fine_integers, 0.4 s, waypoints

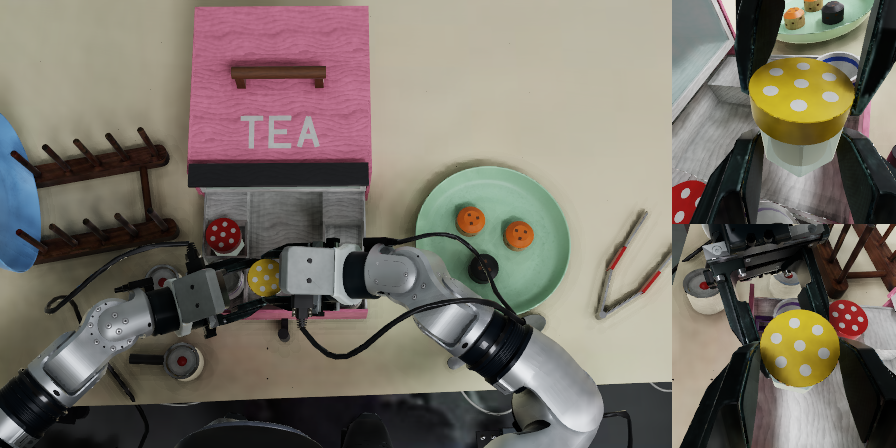R 260 25 109, 8 85 -52, 99 1 16, 41. L 262 39 77, 35 -85 -40, -94 -31 -16, 37. Camera 93 -53 930, 27 1 -96, 4 -100 0
25984,2509,10850,-15575,-17143,-10455,4115,26175,3930,7657,17615,-14139,13047,3665

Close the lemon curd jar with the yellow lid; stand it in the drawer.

25875,2493,10865,-16069,-16679,-10650,0,26218,3936,7697,17572,-14092,13184,0
